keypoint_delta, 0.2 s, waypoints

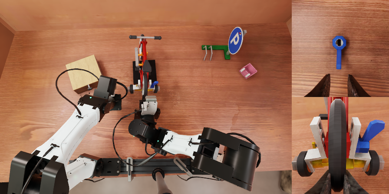R -18 674 222, -9 25 96, 99 14 6, 15. L -166 715 218, -1 94 35, 100 0 4, 22. Camera 786, -2 95 32, 100 2 0

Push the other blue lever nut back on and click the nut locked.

R500500500507501500493499500 L497517506502502495493502493
